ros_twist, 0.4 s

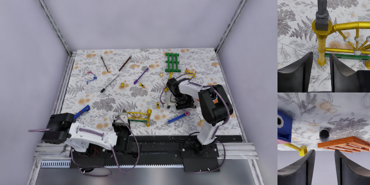R 265 -303 43, 2 -45 -89, 100 2 1, 31. L 133 101 129, 96 -5 -27, -5 -100 2, 26. Camera -180 10 949, 51 2 -86, 0 -100 -2

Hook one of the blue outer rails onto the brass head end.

right_twist: {linear: {x: 0.000, y: 0.000, z: 0.000}, angular: {x: 0.00, y: 0.00, z: 0.00}}
right_gripper: {position: 0.031}
left_twist: {linear: {x: -0.001, y: -0.001, z: -0.002}, angular: {x: -0.02, y: 0.01, z: 0.01}}
left_gripper: {position: 0.028}
